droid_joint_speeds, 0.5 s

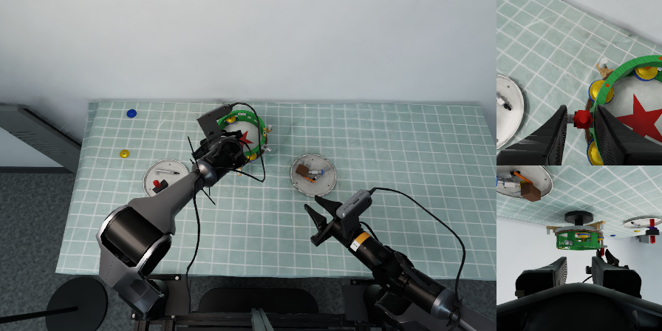R joints 41 55 -11 9 -17 -8, 219 -112 171, 70 59 -40, -64 77 0, 29. L joints -36 106 -75 42 52 -89, 411 162 136, 53 30 -79, 51 -86 1, 27. Camera 36 50 851, 39 1 -92, 2 -100 0

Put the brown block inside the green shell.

[-0.47, -0.08, 0.02, -0.12, 0.07, 0.11, 0.70, -0.08, -0.09, -0.30, -0.18, 0.22, 0.39, 0.50]
